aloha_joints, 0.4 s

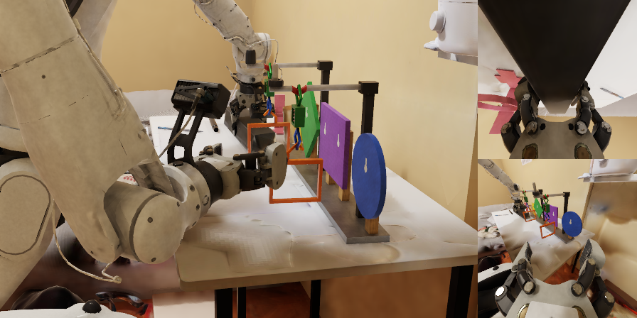R joints 19 -6 -77 -89 -43 -16 -77, 313 -346 215, 63 77 7, 77 -63 2, 100. L joints -1 -47 60 -49 51 -42 -1, 410 564 31, -2 19 -98, -99 -14 0, 71. Camera 215 -1115 445, 10 95 -29, 99 -10 0
[-0.017, -0.812, 1.042, -0.847, 0.882, -0.727, -0.024, 0.59, 0.329, -0.098, -1.340, -1.550, -0.758, -0.287, -1.342, 0.83]

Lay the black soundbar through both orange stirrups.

[-0.262, -0.661, 1.080, -1.193, 0.904, -0.707, -0.198, 0.23, 0.329, -0.098, -1.340, -1.550, -0.758, -0.287, -1.342, 0.83]
